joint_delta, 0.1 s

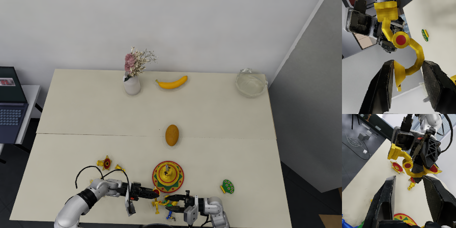R joints -9 -29 5 -26 15 -15 72, 183 -13 166, 2 100 -8, 78 3 63, 30. L joints -89 79 -97 -9 52 -39 45, 213 35 169, -9 -97 -25, 33 20 -92, 32. Camera 72 -42 1107, 46 3 -89, 3 -100 -2

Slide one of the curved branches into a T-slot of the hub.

R490519527487470521480499 L500500500500500500500468
